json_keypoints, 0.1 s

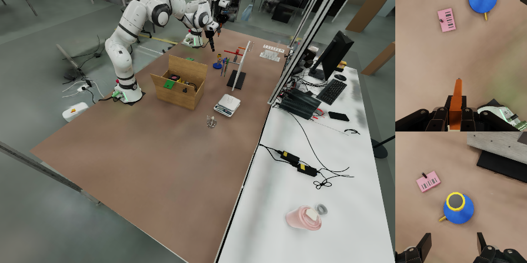R 338 208 174, 30 19 -93, 52 -86 0, 70. L 288 440 278, -12 8 -99, -67 -74 2, 15. Camera 847 -1159 868, -23 55 -81, 88 47 7
{"right": {"points": [301.4, 185.2, 286.2, 314.4, 246.3, 174.3, 360.9, 169.1, 173.8]}, "left": {"points": [301.6, 430.8, 396.6, 276.0, 427.0, 278.2, 299.3, 452.8, 277.4]}}

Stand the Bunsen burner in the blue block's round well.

{"right": {"points": [328.9, 201.3, 275.7, 347.1, 265.8, 166.4, 394.9, 189.2, 166.5]}, "left": {"points": [301.8, 430.7, 396.8, 281.1, 432.4, 278.2, 294.5, 447.2, 277.8]}}
